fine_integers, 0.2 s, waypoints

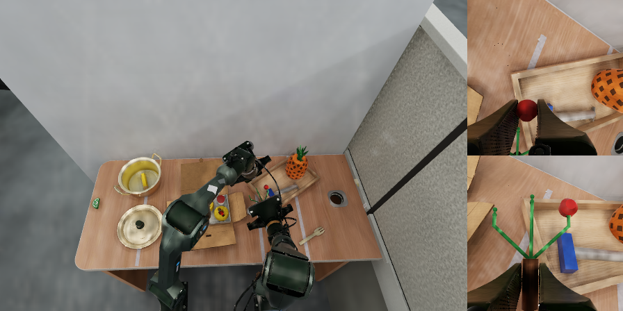R 279 -167 59, 77 9 -64, 32 -91 25, 14. L 380 -123 126, 29 -22 -93, 42 -85 33, 17. Camera -122 -37 1001, 56 -2 -83, -3 -100 0
27936,-16696,5863,26931,6214,12958,1381,38025,-12255,12591,27459,6810,3308,1727

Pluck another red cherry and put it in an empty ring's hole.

28048,-16656,6056,26889,6269,13040,926,38512,-11837,13314,27125,7116,3626,1428
